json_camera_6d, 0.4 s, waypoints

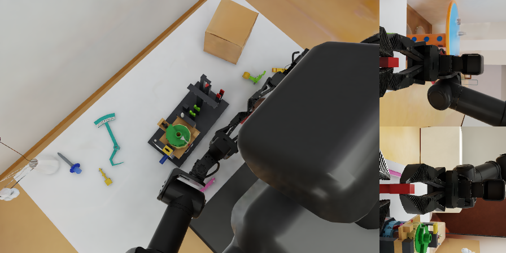R 209 -39 890, -70 72 -1, -71 -69 13, 26. L 201 -34 864, 69 -66 29, 72 68 -14, 12. Camera 1049, 0 -20 -98
{"right": {"position": [0.209, -0.039, 0.890], "rotation": [-0.088, -0.102, -0.991, -0.713, -0.688, 0.134], "gripper": 0.026}, "left": {"position": [0.201, -0.034, 0.864], "rotation": [0.101, -0.306, -0.947, 0.716, 0.683, -0.145], "gripper": 0.012}}

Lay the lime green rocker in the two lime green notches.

{"right": {"position": [0.246, -0.077, 0.890], "rotation": [-0.084, -0.098, -0.992, -0.719, -0.683, 0.129], "gripper": 0.028}, "left": {"position": [0.181, -0.015, 0.841], "rotation": [0.203, -0.227, -0.952, 0.722, 0.692, -0.011], "gripper": 0.000}}
